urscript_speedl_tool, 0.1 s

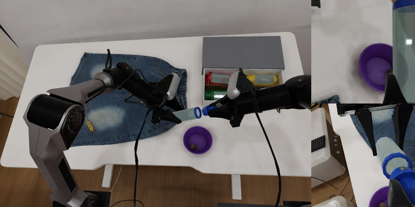R 80 636 265, -84 53 7, 30 36 88, 21. L -24 694 277, 69 64 -34, -24 -25 -94, 35. Camera 856, -13 90 42, 99 14 0

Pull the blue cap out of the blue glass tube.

speedl(in_tool([-0.002, 0.001, -0.047, 0.00, 0.00, 0.00]), a=5) # right
rq_move(255) # right
speedl(in_tool([-0.122, 0.056, 0.073, 0.11, -0.56, -0.03]), a=5) # left
rq_move(255) # left
